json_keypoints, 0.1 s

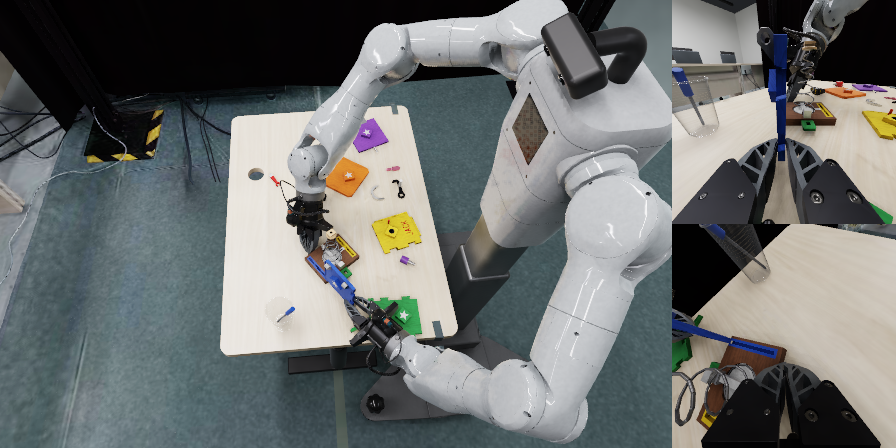R 457 -70 17, 10 56 -82, 73 -61 -32, 0. L 365 97 33, 56 -78 -27, -81 -58 -1, 8. Camera 428 470 1071, -4 -50 -86, -100 9 0
{"right": {"points": [444.6, -136.8, 115.9, 449.9, -63.4, 20.6, 464.4, -75.6, 14.1]}, "left": {"points": [297.3, 190.5, 65.1, 353.5, 88.7, 32.5, 376.2, 104.9, 32.9]}}

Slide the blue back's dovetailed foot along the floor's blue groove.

{"right": {"points": [444.1, -136.3, 114.1, 449.0, -62.6, 19.0, 463.5, -74.7, 12.5]}, "left": {"points": [297.3, 190.1, 65.0, 356.8, 90.5, 32.5, 373.0, 102.2, 32.8]}}
